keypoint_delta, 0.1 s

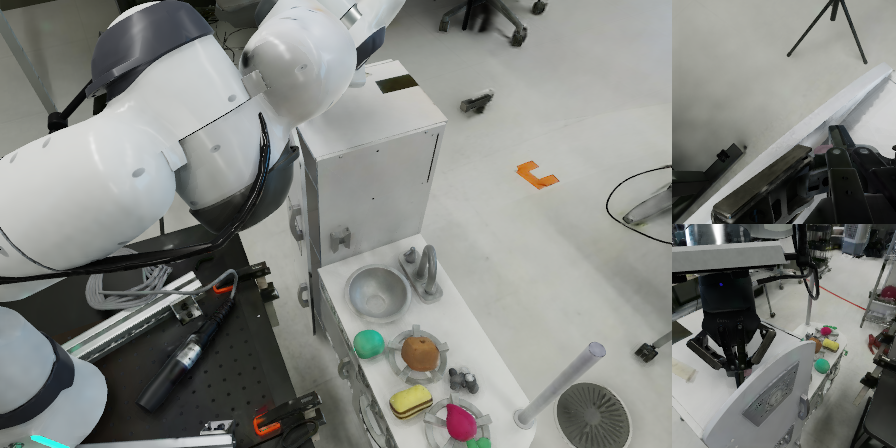R -97 625 836, -54 81 21, 37 1 93, 0. Camera 1029, 0 78 62, 100 0 0

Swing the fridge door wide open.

R456506478482488494483487503
